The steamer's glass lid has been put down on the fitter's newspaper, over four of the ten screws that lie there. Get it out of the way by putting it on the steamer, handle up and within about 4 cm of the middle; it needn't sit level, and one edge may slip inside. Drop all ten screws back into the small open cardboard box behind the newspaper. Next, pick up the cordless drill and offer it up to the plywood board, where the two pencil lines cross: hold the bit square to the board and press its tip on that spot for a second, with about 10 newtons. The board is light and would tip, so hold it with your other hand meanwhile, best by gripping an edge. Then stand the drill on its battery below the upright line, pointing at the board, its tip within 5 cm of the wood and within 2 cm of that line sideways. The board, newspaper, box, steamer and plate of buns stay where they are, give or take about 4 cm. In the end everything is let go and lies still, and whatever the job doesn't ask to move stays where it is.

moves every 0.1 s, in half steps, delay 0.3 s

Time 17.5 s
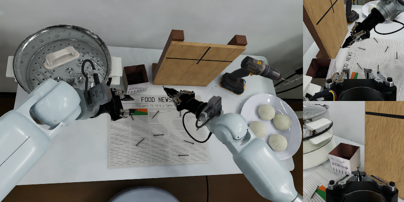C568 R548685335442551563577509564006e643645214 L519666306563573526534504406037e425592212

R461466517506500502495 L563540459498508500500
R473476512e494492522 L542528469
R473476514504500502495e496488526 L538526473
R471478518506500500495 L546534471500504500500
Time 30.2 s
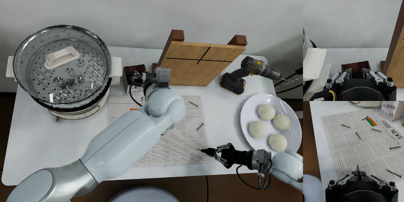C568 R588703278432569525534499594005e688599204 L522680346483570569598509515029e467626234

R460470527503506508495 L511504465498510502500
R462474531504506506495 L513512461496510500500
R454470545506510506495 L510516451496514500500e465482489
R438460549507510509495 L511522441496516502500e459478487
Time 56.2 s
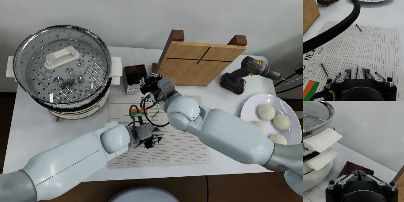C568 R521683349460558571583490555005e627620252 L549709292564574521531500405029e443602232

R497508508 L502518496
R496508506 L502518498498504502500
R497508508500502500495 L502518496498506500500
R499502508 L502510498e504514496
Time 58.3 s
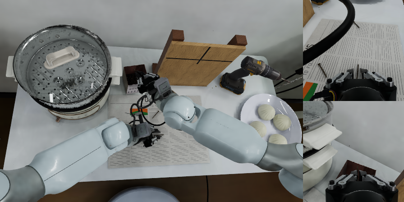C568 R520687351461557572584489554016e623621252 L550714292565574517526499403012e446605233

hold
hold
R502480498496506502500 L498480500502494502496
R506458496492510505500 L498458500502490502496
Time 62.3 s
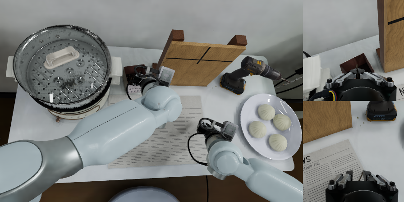C568 R595705306518581555592506461028e659631220 L521682345486575565597524492005e461600246

R502518496498504498500 L503506512500494496497
R500518496 L507508511500494496497
R498518496498502500500 L510512507498494498497
R500518496 L508510507498494496497
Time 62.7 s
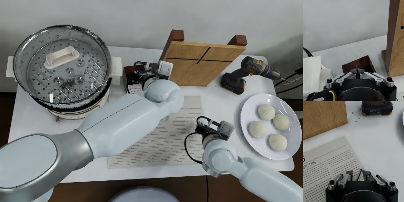C568 R596708305521582552590505456028e656634220 L520684348482576563597523500005e466600249

R500518496498502500500 L507508509500494496497
R500516496498504500500 L505508508500494496497
R498512496 L510504505
R498506496 L510498503
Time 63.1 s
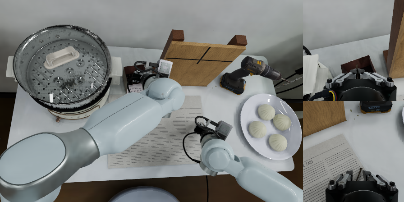C568 R596711305522583551589504454028e655635220 L519687350480577561597523503005e469602249

R498504496 L510496503
R498504494 L512496501
R498504494 L512496501
R498504496e502496506 L512496501
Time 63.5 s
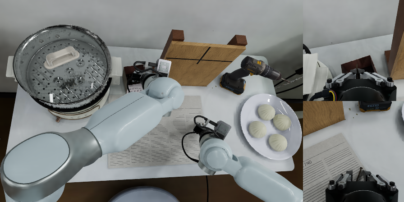C568 R596712305523583551588504453028e654635220 L519688350479577560597522505005e470602250

R498504496 L508496501
R500504496 L504498500
R502504496
R502504496
R502504496
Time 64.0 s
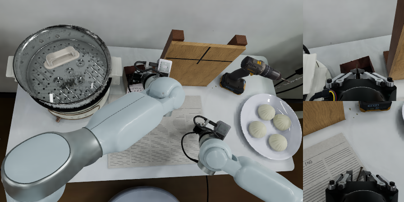C568 R596712305523583551588504453028e654635221 L520688350480577561598521506005e470603250

R502504496498498498472 L502498500500500500525
R502504496498498498472 L500498500500500500525
R500504498500500500482 L500498502500500500520
R500500500500500500494 L498500502500500500506
R500500500500500500494
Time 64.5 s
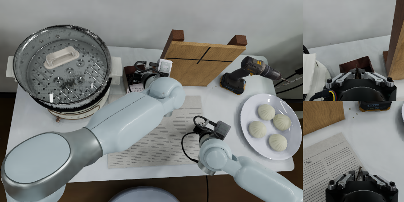C568 R596712305523583550588504453012e654635221 L520688350480577561598521505016e470603250

R500500500500500500494
hold
hold
R498480500502496500494 L500478498504502500500
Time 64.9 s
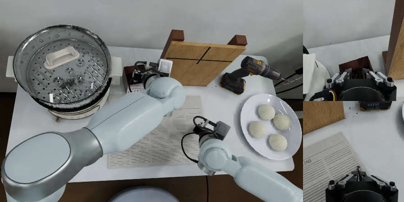C568 R596713305523583551588504453006e654635221 L521688350480577561598521505029e470602250

R498460500504490500494 L500458496508506501500
R489442507510478499494 L508454473516514499500
R481438513516470499494 L514460447522518500500
R487460509510480501494 L514488451512514501500
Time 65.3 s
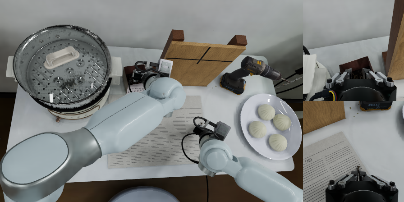C568 R595711304522583551589504455006e655634221 L521686350481576562598521504029e468602249

R481466511508482501494 L520508445506512498500
R462456519512476501494 L521510439510514497500
R460456519512478501494 L517520435508514499500e467526465
R456458523510480501494 L519526437504512498500e474530468
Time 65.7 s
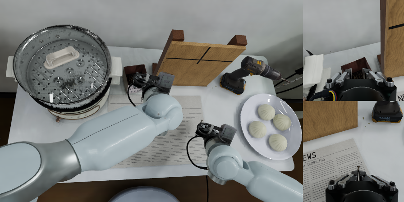C568 R592702305513580559595506471006e661630220 L523678343488568572598520498029e459601245

R448456528512478501494 L521526439504512496500
R439452532512478501494 L521526439506512496500
R458468519508486501494 L513524457502508498500
R454470523508488503494e485508509 L515528459500508498500
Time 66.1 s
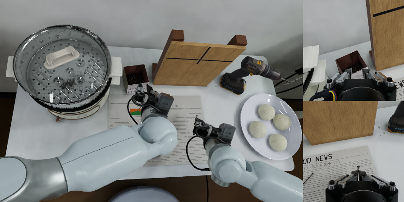C568 R584696309503575566599508487006e662628222 L526681333495563578598519490029e453604239

R444468528508484503494e479508514 L517526457504512496500
R435462535508484503494 L518538441502514498500
R458470527508490503494 L511530457500508500500
R456472529508490503494 L517530463500510496500e492520479
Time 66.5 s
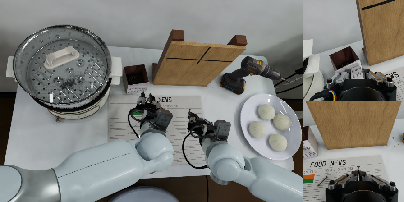C568 R574690313494572569600509499006e660627225 L530684325502560580597518484029e450607236

R447472532506488500494 L523532462502514494500e488522473
R435464539508486501494 L520544451500516496500
R454472529506490500494 L515532465500510498500
R456476529506490500494 L512532477498510498500
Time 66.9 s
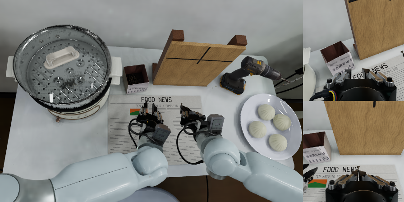C568 R565686318488569571599510508006e656628228 L534689317510558581596516476029e448609232

R447476538506488500494 L519534481498516494500
R437470543508486501494e460504525 L516542479498518496500
R456476531506492500494e471506516 L505532486498512500500
R456478531506494502494 L506526496496512498500
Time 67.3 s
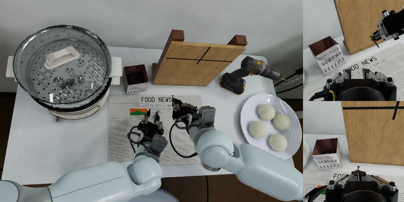C568 R555682323482567572598509517006e651627233 L539695312520557580593513467029e447611230

R447478540506490500494 L512526503496516496500
R436476547508486501494 L505528510496516498500
R455480533506492500494 L501518508496510500500
R459486533506492498494 L499514512496510500500e496500498
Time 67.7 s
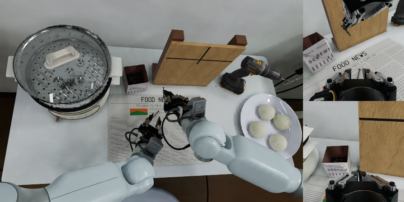C568 R545679330476565572597509524006e644628238 L543701310531558575589509456029e446611229

R447490542506488498494 L507518511494516498500e498498500
R440488552506488498494 L501522518494516498500
R459488535506494500494 L495514516496510500500
R461500533506492498494 L495514514496510502500
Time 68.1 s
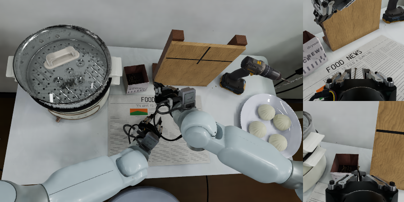C568 R535677337471563572595507532006e638626243 L545704311540560570584506446029e446611229

R457516535506488496494e464484525 L504516506492514501500
R461516537508490497494 L499516510492512501500
R468510532508492497494 L499512510496510500500
R476504520504496498494 L500510506498506500500
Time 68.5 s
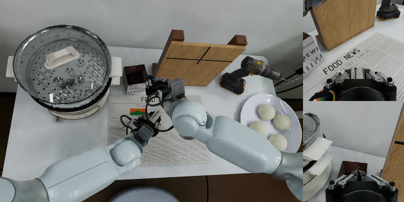C568 R526678344466561572592506539006e631624247 L545708313547562563579503438029e446609230

R485506513504498500494 L498512502
R489510509504496500494 L502514498498502502500
R496518506 L502516496
R496514506502498498494 L500514496498502500500
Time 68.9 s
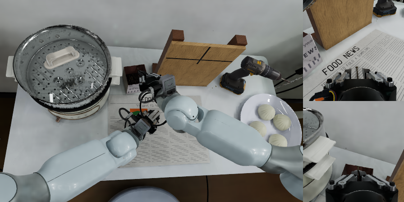C568 R521681349464559573590503543006e625622250 L545710315551564558575501434029e447608232

R494512504 L500514496
R494510504502498498494 L500516496498502500500
R494510504 L502516494
R494510504504498500494 L500512496
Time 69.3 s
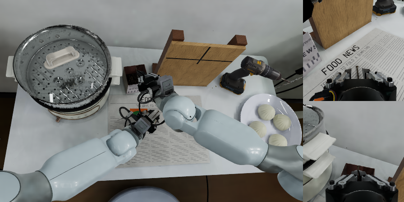C568 R520684350463558573590501544006e624623251 L545711315551564557574500433029e448609233

R494504502 L500510494
Re500494504 L502506494
R498496500e500492506 L503506492
R500492504 L503506492
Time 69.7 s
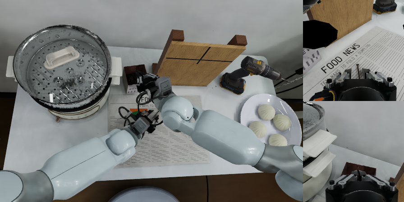C568 R520687351463557573589500545006e622623251 L545713316551565556574500433029e448609233

R500492506 L502506494
R500494504 L502506494
R500494504 L500506494
R500494504 L500504494
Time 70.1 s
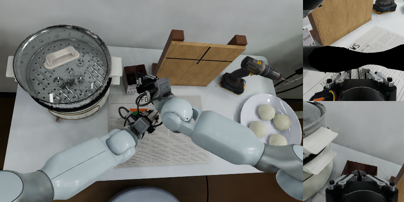C568 R519688350462557573589500546006e622622251 L545713316552564556574500433029e449609233

R500496502 L500504496
L500504496
L500504496
L500504496
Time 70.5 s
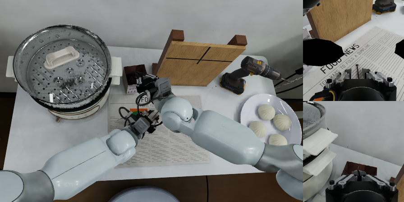C568 R519687351462557573589500546006e622622251 L545713315552564556574500432029e449609233

R500500500500500500540 L500504496500502502472
R500500500500500500540 L500504496500502502472
R500500500500500500540 L494504500500500500482
R500500500500500500540 L490502505
R500500500500500500540 L490502505
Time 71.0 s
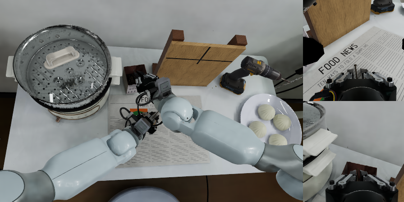C568 R519687351462557573589500546022e622622251 L547713315552564556573500432012e449609233

R500500500500500500530 L490502505
R500500500500500500515 L490502503
L490502503
L492502503
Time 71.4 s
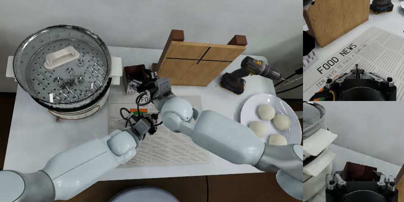C568 R519687351462557573589500546078e622622251 L547714314553564555573499431005e449610233

L492502503
L492502503
R502478496506496500500 L492486505
R505454492514492503500 L490470505500496502497
R524450476516488503500 L493458508502490500497
R541460461514486501500 L503448512506488498497
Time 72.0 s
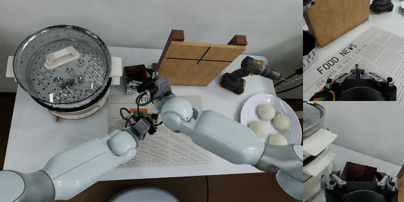C568 R519686350462556573589500546087e624622251 L547714314553564555573499431005e449609233

R551466456514486501500 L507450513506488498497
R536486471506492500500 L505464512504492498497
R544496473500494498500 L503464514504492496497
R551488466502492498500 L497460518504486498497
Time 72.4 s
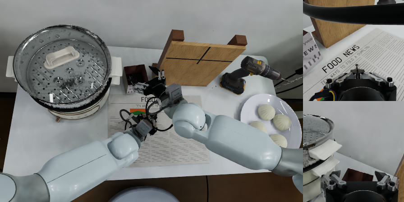C568 R523675346454546576584496553087e634620249 L545709314548565559577501436005e446608232

R569486465502490496500e577484466 L501456518504486498497
R550496478500494498500 L507464513504492496497e497506492
R555496484498496496500 L501466516504490498497e497508492
R560490478498492496500 L497466518504486498497
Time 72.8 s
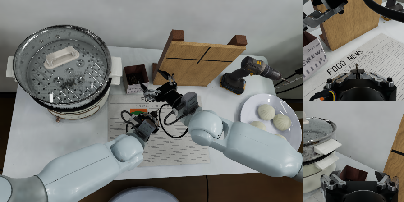C568 R531671339450544574581494558087e647617246 L544704315543565563582502443005e446608231

R578486482498492494500 L503460518506486498497
R559494490498496494500 L503470512504492498497
R559494494496496494500 L507470513504492496497
R563492491494492494500 L498466520504488498497
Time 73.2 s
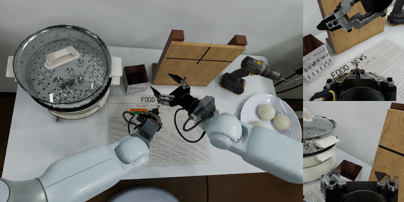C568 R541669335446546571578493563087e658613241 L543699317537563568587503450005e445609230

R583486496495494492500 L502462522504486498497
R558492500496498494500e534482473 L507470517504492498497
R556492502496498494500e530484474 L505470516504492498497
R562492499492494493500 L496470522504488498497
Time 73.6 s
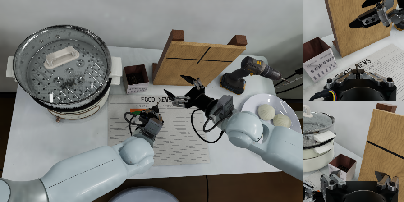C568 R553667333445550567574492567087e667607236 L542696319531562572590504457005e446609230

R582488506493494489500 L500464526504486498497
R559486511498498494500 L503472518504490498497
R559488515497498492500 L503472518504492498497
R566492509493496489500 L496472524502488498497
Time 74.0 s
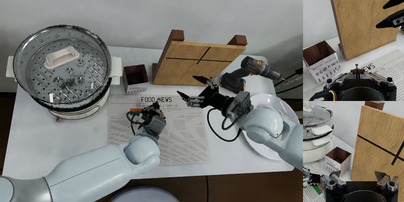C568 R564665332445555562571491570087e673602232 L541692321525561575593505464005e447610231

R583484520495498490500 L498466530504486498497e512512503
R559492515494498494500 L500472524504490498497e508510501
R559494516495498492500 L496476522504490498497
R565492515493496487500 L490476525504486498497
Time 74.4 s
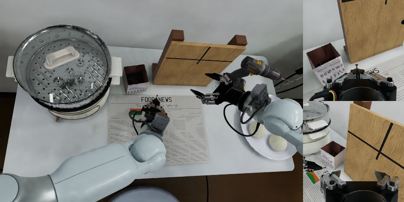C568 R576662334446560559568490573087e678596229 L540689324519561577596506471005e449611232

R580486524491498485500 L492470531504486498497
R555488520495498492500 L496476524502490498497
R552490522495498492500 L494476526502490498497
R563494519491496487500 L490474531504488498497
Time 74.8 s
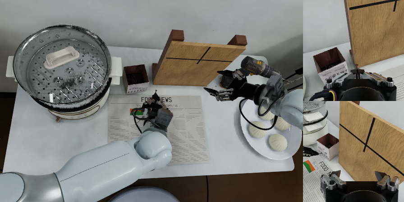C568 R587661336448567554564489576087e680591228 L539686328513560579598507479005e451613233

R576486530491498485500 L487470535504486498497
R552488522495498490500 L492474527504490498497
R548490522495498490500 L494474528504490498497
R556492522489496485500 L488476531502486498497
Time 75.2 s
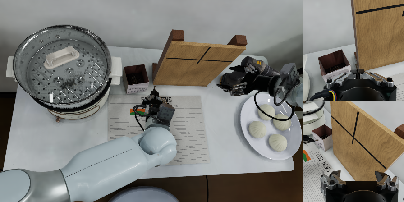C568 R599659340452573548561488578087e681586229 L537684331506560580599507487005e454613235

R570486533489496481500e481460533 L485474537504484498497
R544486527495498488500e486466525 L490476529504490498497e512508503
R544488527493498485500 L488480527502490498497e512508503
R554492526487494481500 L484482531502484496497
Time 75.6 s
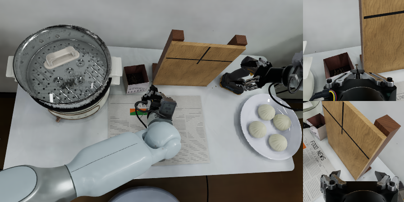C568 R611657344458581542558488581087e679582232 L534682335500559580600507495005e457614236

R563486537488496479500 L483480533502484496497
R561486539488496475500 L477484534502482496497
R559490539486494471500 L471486540502480498497
R536490531491496481500 L481486533502486498497
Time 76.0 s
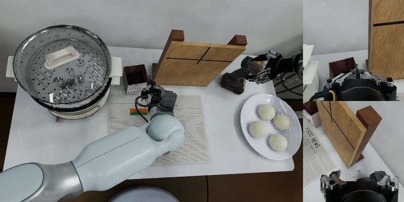C568 R622656349467588535553487583087e675576238 L531680340493559580600506504005e460616237

R530492530490496477500 L478490530500484496497
R540500523486494471500e426470557 L471494534500480494497
R520496524492496479500 L480492529502486496497
R511498517491496481500 L484502521500488496497
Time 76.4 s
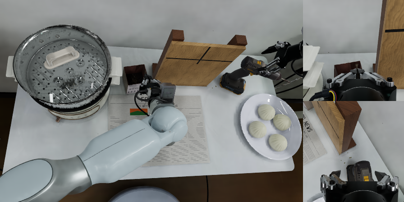C568 R633654355482595526548486586087e665570248 L527680345485560579599506515005e464616239

R513504511492496479500 L485510517500486494497
R509502511492496479500 L485512517500486494497e518516497
R503502508493498485500 L487508511500490494497
R502502506497500490500 L493506510500492496497
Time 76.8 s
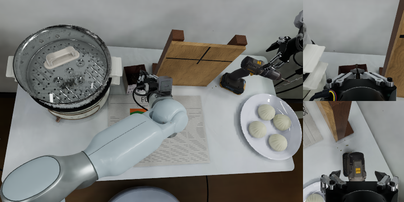C568 R639654358496598519543485589087e654566256 L523682349479561577597504524005e467617240

R502504502497498492500 L495504508500494496497
R502506498495498492500 L499504508500496496497
R502506500495500492500 L497506508500496496497
R500506500497500492500 L499506508500496496497
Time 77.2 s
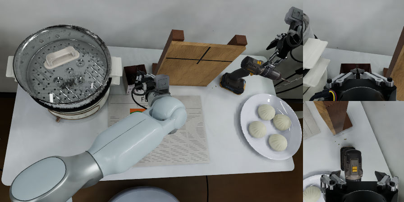C568 R640654360505599515540484590087e647566260 L521686350475562575595502530005e470620240

R500506500498498494500e479490508 L500502506502496496497
R500504498e486490505 L502494506
R504498500 L504492506
L501488508
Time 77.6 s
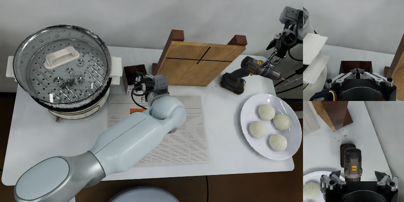C568 R640655360510599513539484591087e643566262 L520688350475563574595501532005e471621240

L499488508
L501488508
L502492506
L502494504
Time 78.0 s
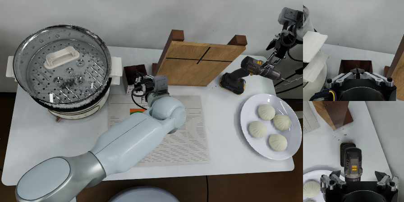C568 R640655360511599513538484591087e642565262 L520689350474563573594500533005e472621240

L500494504
L500496502
hold
hold
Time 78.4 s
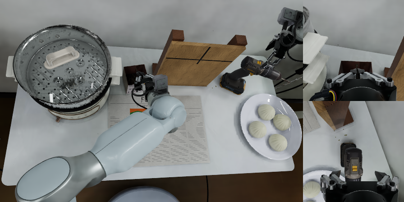C568 R640656360511599512538484591087e642565262 L520688350475562574594499533005e472621240

hold
R502520496 L500500500500500500525
R500538494 L500500500500500500525
R501546490 L500500500500500500519
R499528492 L500500500500500500506
